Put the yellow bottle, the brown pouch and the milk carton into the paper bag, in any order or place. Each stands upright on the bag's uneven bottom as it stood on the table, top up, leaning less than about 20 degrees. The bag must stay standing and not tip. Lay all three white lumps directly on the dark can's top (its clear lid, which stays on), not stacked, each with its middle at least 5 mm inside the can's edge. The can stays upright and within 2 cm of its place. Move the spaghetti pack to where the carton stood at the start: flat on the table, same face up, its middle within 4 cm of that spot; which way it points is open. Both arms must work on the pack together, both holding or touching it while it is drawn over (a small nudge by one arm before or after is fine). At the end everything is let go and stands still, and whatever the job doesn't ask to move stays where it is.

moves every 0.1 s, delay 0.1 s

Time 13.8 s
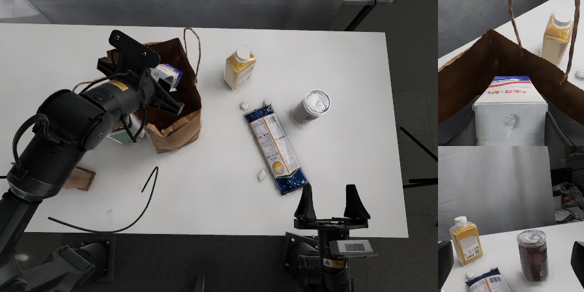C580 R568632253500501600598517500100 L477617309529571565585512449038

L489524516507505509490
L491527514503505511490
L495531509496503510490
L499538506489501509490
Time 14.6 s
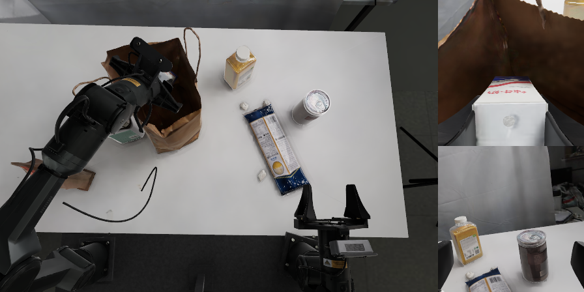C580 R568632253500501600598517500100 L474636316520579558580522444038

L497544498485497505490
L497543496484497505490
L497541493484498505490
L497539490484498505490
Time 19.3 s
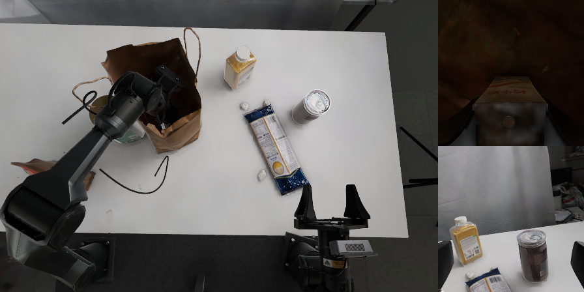C580 R568632253500501600598517500100 L468668305501599514580508441038

L499509490497501502490
L498507490496501502490
L498506491497501502490
L498504492497500502519
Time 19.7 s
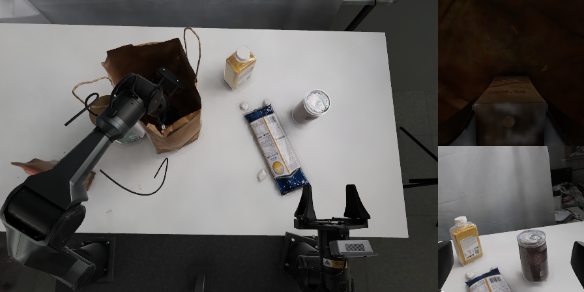C580 R568632253500501600598517500100 L469669305501599514580508440038

L498504492497500502519
L498503493497500502515
L498504493497500502500
L499504493497500502500
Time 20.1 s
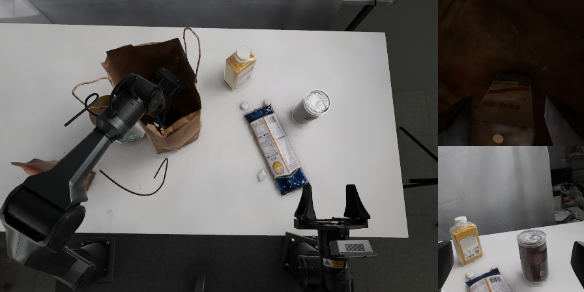C580 R568632253500501600598517500100 L468669305501599514580508440055

L499504493497500502500
L499504492497500502500
L501498498500500501500
L504491504503500500500
L505485512506500498500
L505482516507499497500
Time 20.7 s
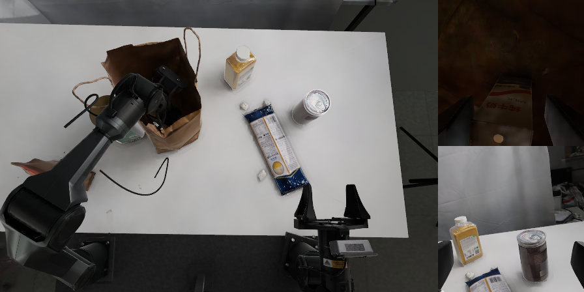C580 R568632253500501600598517500100 L470666307502598519580510440055

L502479515506498496500
L499476513505498495500
L497473508504497495500
L497471505503497494500
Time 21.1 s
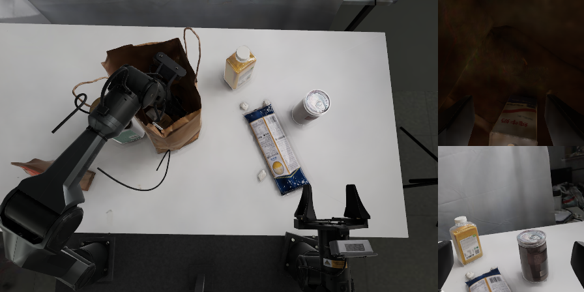C580 R568632253500501600598517500100 L471657314507596529581511443055

L501471502503497492500
L505471499502497492500
L510472497502497492500
L513472497503496492500
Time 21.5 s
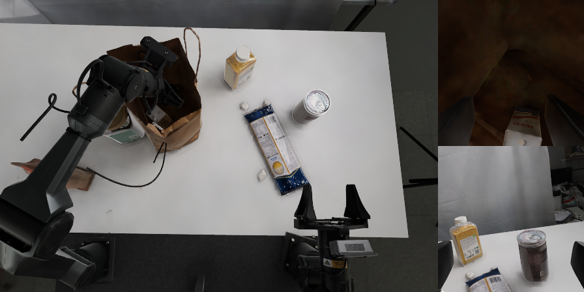C580 R568632253500501600598517500100 L472647316514592536584508446055

L515471491503494492500
L517470487503494492500
L515468481503492492500
L512467478503491493500
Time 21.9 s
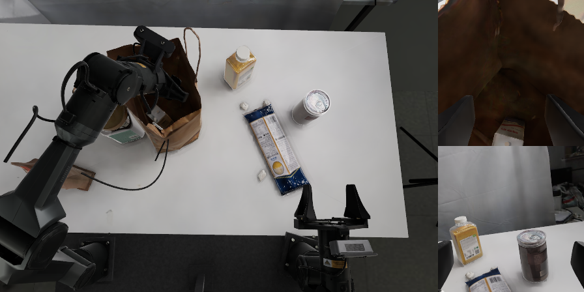C580 R568632253500501600598517500100 L477634315522587545588503452055

L506476481501492495500
L502481476500491496500
L498483470499489496500
L497485468499489496500
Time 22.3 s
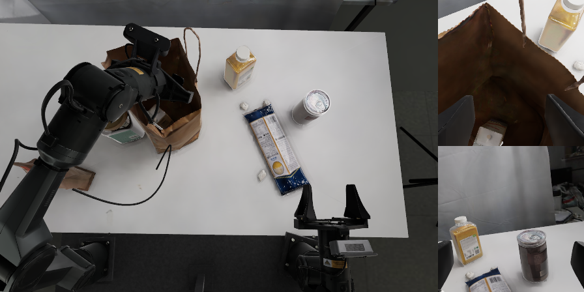C580 R568632253500501600598517500100 L480622309524582552592498461055

L492488464498488496500
L487492462497487496500
L482498461496487497500
L478503462496487498500
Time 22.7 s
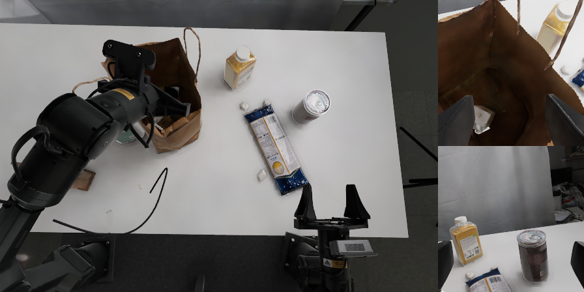C580 R568632253500501600598517500100 L478615299523579557596492472055

R498498505497499500500 L473510463495487499514
R497495509495498500500 L469514464494487500514
R494489518493496499475 L467516468494487500507
R492482524492495499475 L466518472494487500500
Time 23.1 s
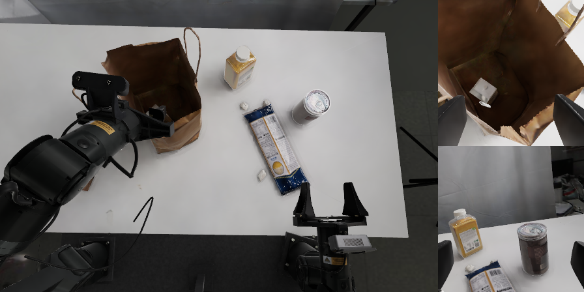C580 R567634255498509600598517500087 L469614287519578559598486487069

R489480532492495498488 L463520475494486500500
R487480538491494498500 L460522478493485501500
R489483533493495498500 L465520483494487501500
R488485535494495498500 L463521485494486501500
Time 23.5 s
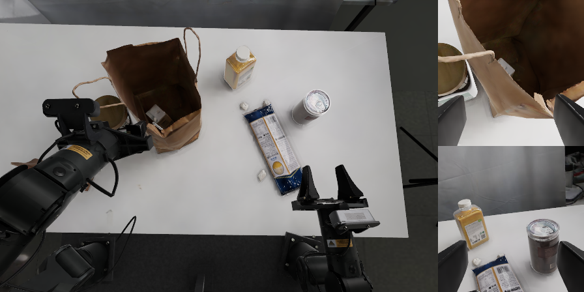C580 R564630264493520598598517503075 L460617281514579559599483499069

R487488538493495498500 L460523485494485502500
R485489541493495498500 L457523485493484502500
R484490542493495498500 L457523486494483501500
R484492543493496498500 L457523486494483501500
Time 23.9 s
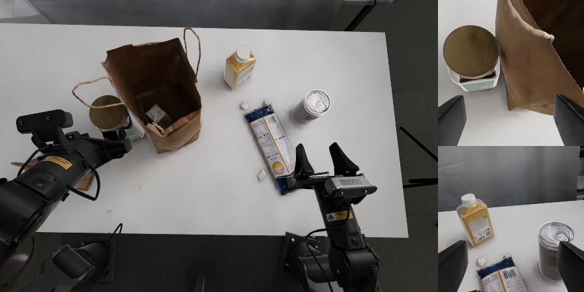C580 R560628277489532594599516506075 L446622276506581559597481517069

R484494543493496498500 L459523486493483501500
R483498542492496498500 L461522487494483501500
R481500542492496498500 L462521487494483501500
R481502541492497498500 L463522487494483501500
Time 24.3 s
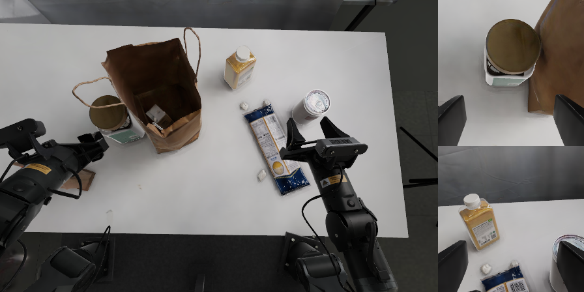C580 R554629291485542590598515509075 L434626273497582557592480535069

R481502540493498497500 L464520487494483502500
R480503540493498497500 L465520487494483502500
R480504539493499497500 L466519488494483501500
R479504539494500496500 L466519487494482501500
